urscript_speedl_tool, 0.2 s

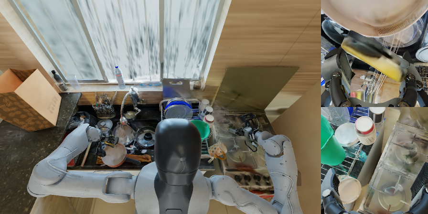R 488 805 477, -33 56 76, 92 1 40, 121. L -359 973 460, 31 92 23, -93 24 28, 80. Camera 1246, 0 78 62, 100 0 0

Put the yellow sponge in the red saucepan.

speedl(in_tool([0.000, 0.000, 0.000, 0.00, 0.00, 0.00]), a=5) # right
rq_move(0) # right
speedl(in_tool([0.168, -0.081, -0.003, 0.02, -0.02, -0.38]), a=5) # left
rq_move(98) # left
